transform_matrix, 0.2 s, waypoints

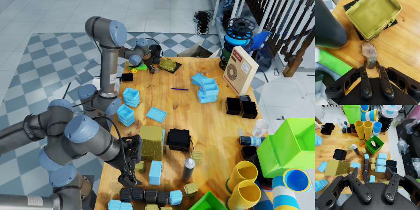R 369 -330 428, 48 -2 -88, -3 -100 1, 88. L 384 684 16, 21 12 -97, 50 -87 0, 33. Camera 426 -635 1159, 0 64 -77, 100 0 0
right matrix: 0.876 -0.026 0.482 0.369 -0.019 -1.000 -0.020 -0.330 0.483 0.008 -0.876 0.428; gripper: 0.088
left matrix: 0.840 0.499 0.212 0.384 0.484 -0.867 0.121 0.684 0.244 0.001 -0.970 0.016; gripper: 0.033

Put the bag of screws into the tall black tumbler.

left matrix: 0.831 0.512 0.216 0.385 0.497 -0.859 0.124 0.682 0.249 0.004 -0.968 0.016; gripper: 0.000
